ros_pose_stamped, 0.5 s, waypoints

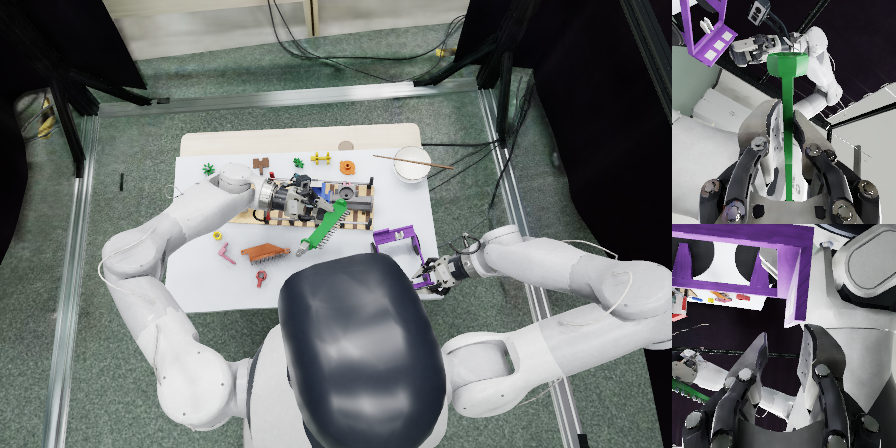R 224 -207 141, -12 71 -70, -97 -24 -8, 27. L 394 5 243, -27 -96 -9, 55 -24 80, 8. Camera 9 16 1235, 33 -2 -94, -5 -100 0
right_pose: {position: {x: 0.2241, y: -0.2070, z: 0.1412}, orientation: {x: -0.735, y: 0.555, z: 0.284, w: 0.267}}
right_gripper: {position: 0.0272}
left_pose: {position: {x: 0.3944, y: 0.0053, z: 0.2426}, orientation: {x: 0.728, y: 0.133, z: -0.299, w: 0.603}}
left_gripper: {position: 0.0084}

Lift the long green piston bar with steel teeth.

right_pose: {position: {x: 0.2333, y: -0.1979, z: 0.1568}, orientation: {x: -0.795, y: 0.435, z: 0.245, w: 0.345}}
right_gripper: {position: 0.0278}
left_pose: {position: {x: 0.3906, y: -0.0042, z: 0.2413}, orientation: {x: 0.719, y: 0.134, z: -0.306, w: 0.610}}
left_gripper: {position: 0.0000}
